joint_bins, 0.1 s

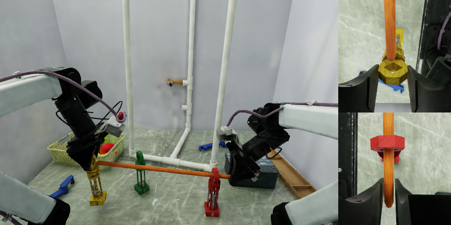R joints 7 61 47 -71 -46 -82, 147 -188 134, -1 72 -69, 100 2 1, 12. L joints -19 62 68 -90 21 69, 134 233 195, 1 -37 -93, -100 -3 0, 38. Camera -321 -11 520, 94 3 -35, 3 -100 0

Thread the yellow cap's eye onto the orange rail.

128 128 128 128 128 128 0 128 128 128 128 128 128 0
